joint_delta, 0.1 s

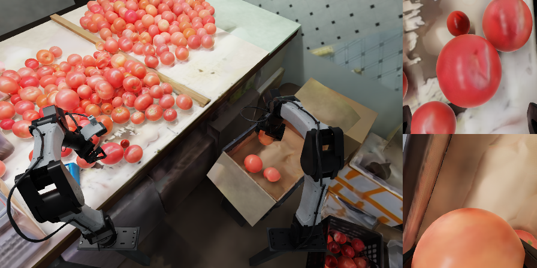R joints 10 117 95 -61 2 34, 412 -278 73, 12 -1 -99, -41 -91 -4, 67. L joints 27 88 72 -65 23 69, 298 418 143, 31 -28 -91, -70 -72 -1, 97. Camera -165 27 923, 57 -2 -82, 0 -100 2

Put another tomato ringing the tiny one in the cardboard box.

R497504501474509501498 L501510503487493503501
